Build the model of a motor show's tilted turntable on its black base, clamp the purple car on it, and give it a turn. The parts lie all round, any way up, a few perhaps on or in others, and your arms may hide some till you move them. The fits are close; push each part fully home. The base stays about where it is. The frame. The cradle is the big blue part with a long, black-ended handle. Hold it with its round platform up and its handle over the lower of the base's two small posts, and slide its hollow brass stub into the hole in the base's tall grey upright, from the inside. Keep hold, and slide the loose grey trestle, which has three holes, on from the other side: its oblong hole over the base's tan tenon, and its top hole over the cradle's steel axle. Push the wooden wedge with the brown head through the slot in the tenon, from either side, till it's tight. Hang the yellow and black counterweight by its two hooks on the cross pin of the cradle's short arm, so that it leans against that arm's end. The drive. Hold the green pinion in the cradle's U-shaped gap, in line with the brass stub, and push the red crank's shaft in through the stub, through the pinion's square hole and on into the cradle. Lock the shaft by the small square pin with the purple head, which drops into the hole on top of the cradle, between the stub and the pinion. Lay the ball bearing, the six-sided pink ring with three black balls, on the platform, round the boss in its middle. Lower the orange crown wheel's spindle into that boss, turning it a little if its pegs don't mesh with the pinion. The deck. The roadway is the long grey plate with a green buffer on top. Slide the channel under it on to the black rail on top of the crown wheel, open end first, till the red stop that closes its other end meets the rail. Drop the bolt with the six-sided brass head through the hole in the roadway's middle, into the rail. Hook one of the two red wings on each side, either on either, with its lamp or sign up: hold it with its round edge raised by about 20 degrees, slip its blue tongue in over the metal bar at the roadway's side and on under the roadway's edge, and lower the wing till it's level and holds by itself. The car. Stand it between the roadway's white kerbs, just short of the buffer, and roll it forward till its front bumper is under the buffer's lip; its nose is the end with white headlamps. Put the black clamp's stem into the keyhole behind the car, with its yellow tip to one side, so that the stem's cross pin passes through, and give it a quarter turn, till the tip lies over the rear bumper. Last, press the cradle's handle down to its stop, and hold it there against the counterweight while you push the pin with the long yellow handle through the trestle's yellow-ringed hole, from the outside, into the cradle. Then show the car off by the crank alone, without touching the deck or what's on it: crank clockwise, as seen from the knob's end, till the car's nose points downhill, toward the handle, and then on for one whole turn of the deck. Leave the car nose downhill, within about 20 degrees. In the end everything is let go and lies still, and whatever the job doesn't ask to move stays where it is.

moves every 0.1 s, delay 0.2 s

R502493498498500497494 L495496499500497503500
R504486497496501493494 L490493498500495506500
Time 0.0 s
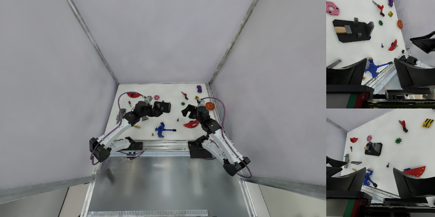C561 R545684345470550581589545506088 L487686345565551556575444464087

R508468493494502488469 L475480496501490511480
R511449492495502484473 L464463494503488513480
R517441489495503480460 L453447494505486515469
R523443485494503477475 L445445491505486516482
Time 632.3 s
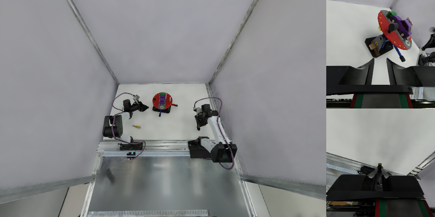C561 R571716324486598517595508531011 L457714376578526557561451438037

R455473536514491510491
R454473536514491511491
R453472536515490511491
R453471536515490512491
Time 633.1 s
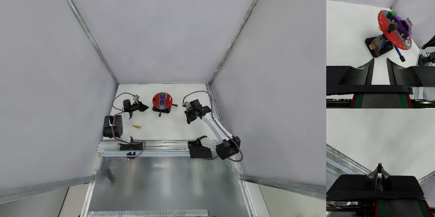C561 R548707336469591527582511557011 L457714376578526557561451438037

R449469536515486514491
R450469535515486514491
R449468535515484514491
R447467535515483514491
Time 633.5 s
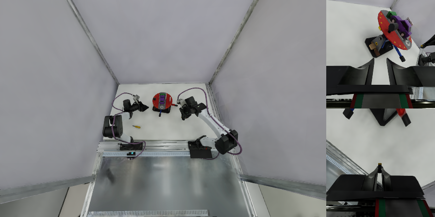C561 R536704343459587528573512567011 L457714376578526557561451438037

R449468534515483514491
R448467533515482515491
R447467532515481515491
R452468529514483515491
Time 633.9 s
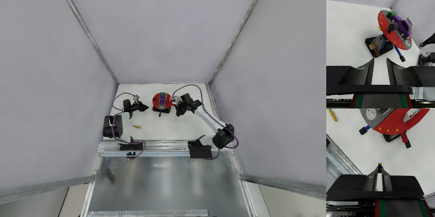C561 R525700350449581528562513577011 L457714376578526557561451438037

R451468529515482515491
R452468527514482515491
R454468526514482515491
R456469525513483515491
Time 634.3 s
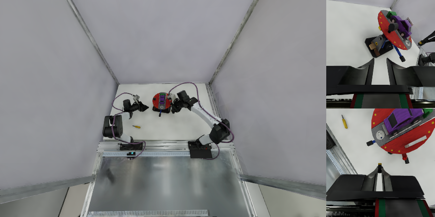C561 R515698356439575525549512586011 L457714376578526557561451438037

R462471521512485514491
R464471519512485513491
R467472517511486513491
R468473515511487512491
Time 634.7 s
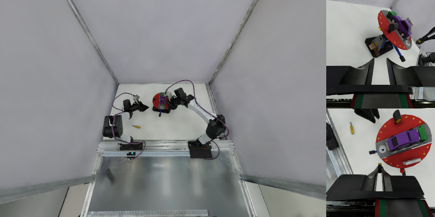C561 R506695361431569520537511592011 L457714376578526557561451438037

R471474514510488512491
R472475514510488512491
R473475513510488512491
R474476513510488512491
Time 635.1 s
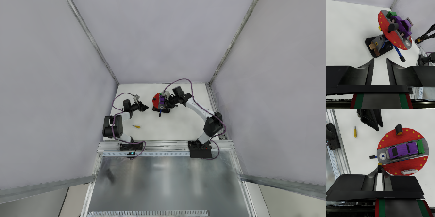C561 R501694363426565516528509596011 L457714376578526557561451438037

R476476512510489511491
R477477512509489511491
R479477512509489511491
R480478511509489511491
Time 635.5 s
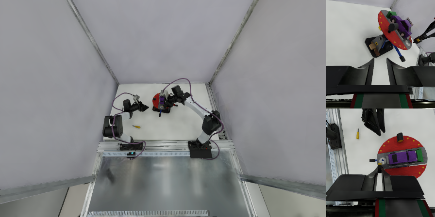C561 R497694365422561512520507598011 L457714376578526557561451438037

R483481510509490511491
R484484509509490511491
R485486509508492510491
R487490508507494509491
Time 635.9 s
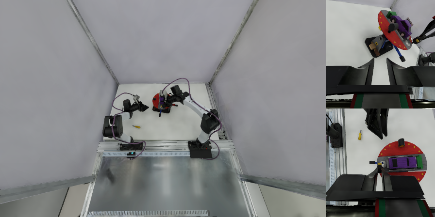C561 R494694365419558507513506599011 L457714376578526557561451438037

R490494507505495508491
R492495506504496507491
R493495506504497506491
R493493506504497505491
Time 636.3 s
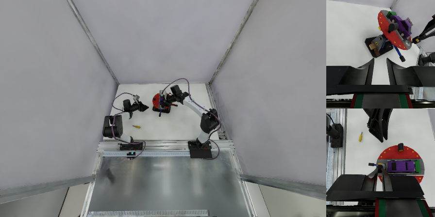C561 R493694366417555506509503600011 L457714376578526557561451438037

R493493506503498505491
R494492506503498505491
R494492505503498505491
R494493505503498505491
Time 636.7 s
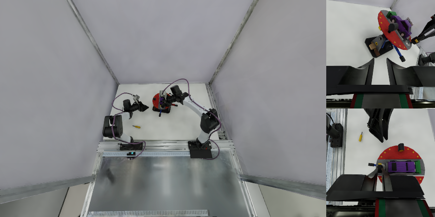C561 R492694366416554506508502600011 L457714376578526557561451438037

R496494504502498503491
R498496502
R499498501
R500496501
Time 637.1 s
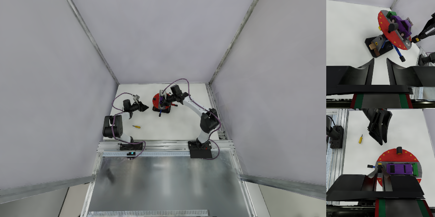C561 R491693367414551505506500600011 L457714376578526557561451438037

R500495501
R500495501
R500496501
R500497500
hold
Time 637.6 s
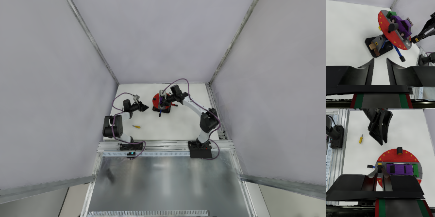C561 R491693367414551505506500600011 L457714376578526557561451438037

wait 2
R501502500500501501491
R501504500500500502491
R501507500
R501509500500500502491
R501510498
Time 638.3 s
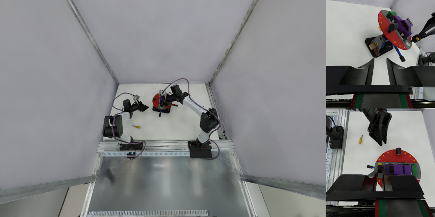C561 R491692368414550505506499600011 L457714376578526557561451438037

R501509497
R500507498
R500506498
R501506498
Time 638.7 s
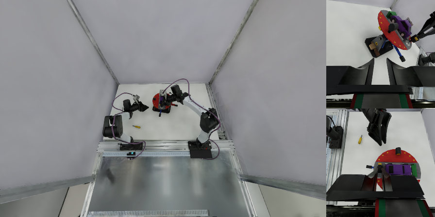C561 R491693368413549505506499600011 L457714376578526557561451438037

R501507497
R501506497
R500503498
R500498500
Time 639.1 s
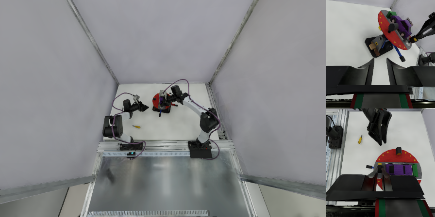C561 R491695368413549505505499600011 L457714376578526557561451438037

R500496500
R500497499
R500498499
R500498499
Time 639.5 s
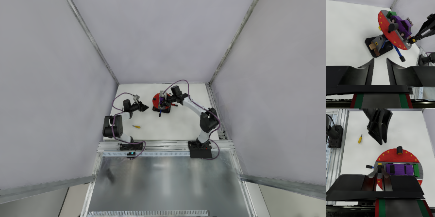C561 R491695368413549505505499600011 L457714376578526557561451438037

R500498499
R500498499
R500498500
hold
hold
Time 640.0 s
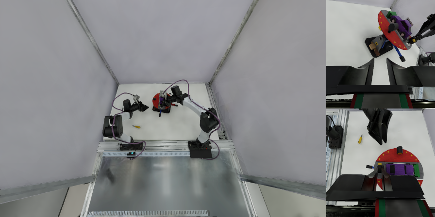C561 R491695368413549505506500600011 L457714376578526557561451438037

R501499500501501501491
R501501500
R501502500
R500503501
R499504502
R500505502
R500506501
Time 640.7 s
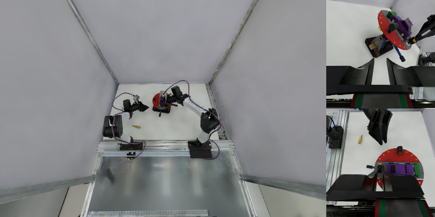C561 R491695367412548506506499600011 L457714376578526557561451438037

R500506501
R500507501
R500507501
R500507501
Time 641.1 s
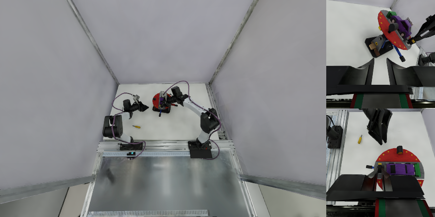C561 R491696367412548506506499600011 L457714376578526557561451438037

R500508501
R500507501
R500507501
R500506501
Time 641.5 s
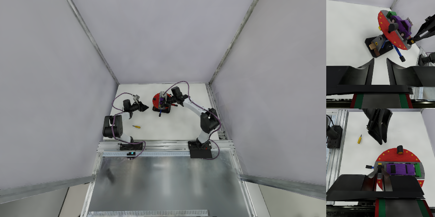C561 R491697368412547506506498600011 L457714376578526557561451438037

R500506501
R500506501
R500505501
R500505501
R500505501
R500505501
R500504501
R500504501
R500504501
R500504501
R500504501
R500504501
R500503500
hold
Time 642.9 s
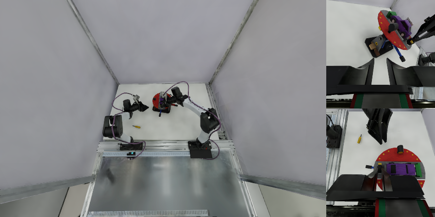C561 R491698368412548506506499600011 L457714376578526557561451438037

hold
hold
R500500500500503500491
R499500499500506500491
R499499500500512500491
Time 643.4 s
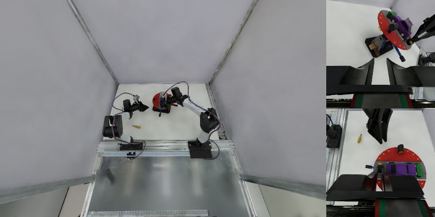C561 R491698368412548506506499600011 L457714376578526557561451438037

R502498502500518500491
R502498502499523499491
R503499503498525499491
R503498504498527499491
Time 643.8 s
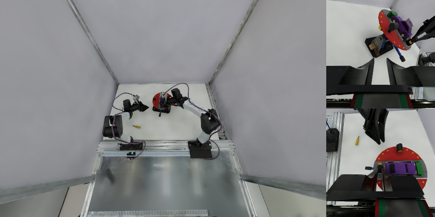C561 R490698368413546514516499599011 L457714376578526557561451438037

R504499504498527499491
R504499504498528499491
R505499504498528500491
R506499503498529500491
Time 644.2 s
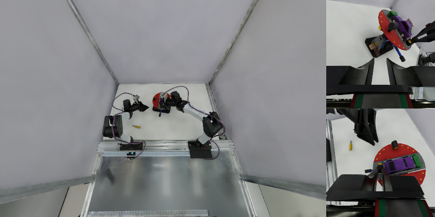C561 R490698368418547533537499593011 L457714376578526557561451438037

R507499503498529500491
R508499503498529500491
R509499504498529500491
R509499503498529500491
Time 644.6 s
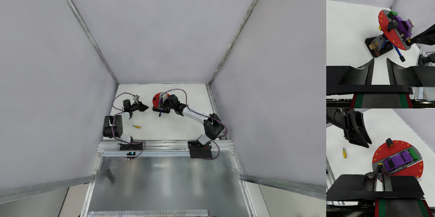C561 R489698369428547551558500581011 L457714376578526557561451438037

R510499502498529500491
R510499502499529499491
R510499502499528499491
R510499503499528499491
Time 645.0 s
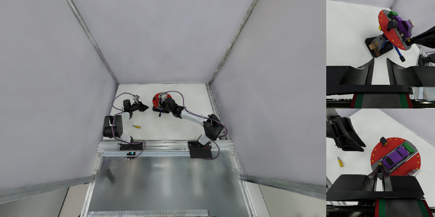C561 R489698369442547567576501565011 L457714376578526557561451438037

R508499503498528499491
R507499503498528499491
R508499503498528499491
R510499502498529498491
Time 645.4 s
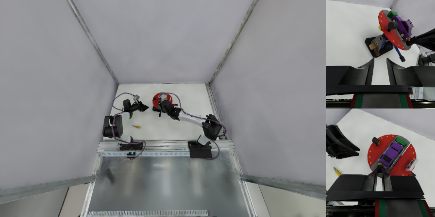C561 R490698369459546579589502546011 L457714376578526557561451438037

R511500502499529498491
R511500501499529497491
R513501500499529497491
R515501499499527496491
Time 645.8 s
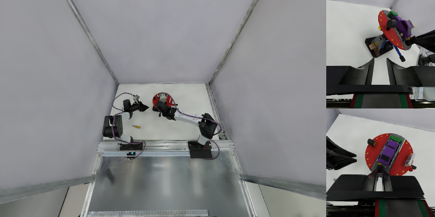C561 R489698370477547585597504524011 L457714376578526557561451438037

R517501498499525496491
R518501497499518495491
R517502497499513494491
R516502497499508493491
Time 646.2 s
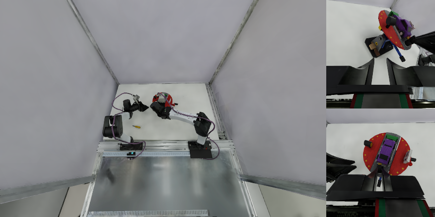C561 R489698371495547588600506502011 L457714376578526557561451438037

R515502497499506493491
R515502497499505492491
R515502497499505492491
R514502497499504492491
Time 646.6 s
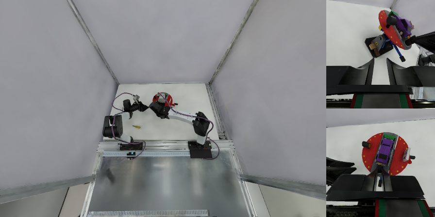C561 R489698371499548588600507497011 L457714376578526557561451438037

R511502498500503494491
R507501499500501496491
R503500500
hold
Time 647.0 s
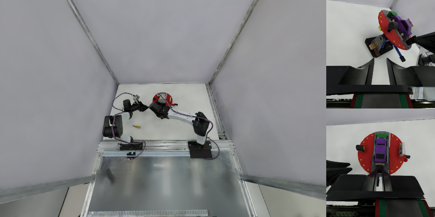C561 R493698370505548588600502493011 L457714376578526557561451438037

R498499501
R497500500
R497500500
R497500500
